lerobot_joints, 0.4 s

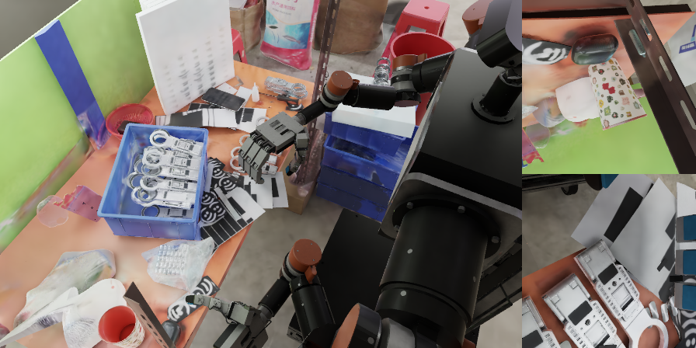R joints 139 -84 -129 -63 -72 -38 109, 427 -55 53, -6 13 -99, -83 -56 -2, 68, tips -99 -55 142, -118 -139 144, -91 -155 141, -63 -171 138. L joints -96 -87 -40 89 95 -130 31, 386 485 148, 94 2 -33, -13 95 -30, 144, tips -105 35 147, -157 204 127, -127 222 126, -95 234 127. Camera 128 617 1039, 28 -53 -80, -88 -47 0
{"right_j1.pos": 138.7, "right_j2.pos": -84.2, "right_j3.pos": -128.9, "right_j4.pos": -62.6, "right_j5.pos": -71.7, "right_j6.pos": -37.6, "right_j7.pos": 108.9, "right_grip.pos": 48, "right_thumb_x.pos": -99.5, "right_thumb_y.pos": -55.1, "right_thumb_z.pos": 142.1, "right_index_x.pos": -118.0, "right_index_y.pos": -138.6, "right_index_z.pos": 144.1, "right_middle_x.pos": -90.7, "right_middle_y.pos": -154.9, "right_middle_z.pos": 141.3, "right_ring_x.pos": -63.2, "right_ring_y.pos": -170.8, "right_ring_z.pos": 138.1, "left_j1.pos": -96.1, "left_j2.pos": -86.7, "left_j3.pos": -40.4, "left_j4.pos": 88.5, "left_j5.pos": 95.3, "left_j6.pos": -130.3, "left_j7.pos": 30.8, "left_grip.pos": 100, "left_thumb_x.pos": -104.6, "left_thumb_y.pos": 35.3, "left_thumb_z.pos": 147.1, "left_index_x.pos": -156.8, "left_index_y.pos": 204.5, "left_index_z.pos": 127.2, "left_middle_x.pos": -127.0, "left_middle_y.pos": 221.8, "left_middle_z.pos": 126.3, "left_ring_x.pos": -94.5, "left_ring_y.pos": 234.4, "left_ring_z.pos": 126.7}

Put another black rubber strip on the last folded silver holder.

{"right_j1.pos": 136.9, "right_j2.pos": -82.7, "right_j3.pos": -128.4, "right_j4.pos": -65.7, "right_j5.pos": -74.4, "right_j6.pos": -35.1, "right_j7.pos": 111.6, "right_grip.pos": 48, "right_thumb_x.pos": -99.7, "right_thumb_y.pos": -55.1, "right_thumb_z.pos": 142.1, "right_index_x.pos": -117.5, "right_index_y.pos": -137.9, "right_index_z.pos": 144.0, "right_middle_x.pos": -91.1, "right_middle_y.pos": -155.6, "right_middle_z.pos": 141.4, "right_ring_x.pos": -63.6, "right_ring_y.pos": -171.4, "right_ring_z.pos": 138.2, "left_j1.pos": -96.1, "left_j2.pos": -86.7, "left_j3.pos": -40.4, "left_j4.pos": 88.5, "left_j5.pos": 95.3, "left_j6.pos": -130.3, "left_j7.pos": 30.8, "left_grip.pos": 100, "left_thumb_x.pos": -104.5, "left_thumb_y.pos": 35.5, "left_thumb_z.pos": 147.1, "left_index_x.pos": -157.1, "left_index_y.pos": 204.9, "left_index_z.pos": 126.9, "left_middle_x.pos": -127.0, "left_middle_y.pos": 221.8, "left_middle_z.pos": 126.3, "left_ring_x.pos": -94.5, "left_ring_y.pos": 234.4, "left_ring_z.pos": 126.7}
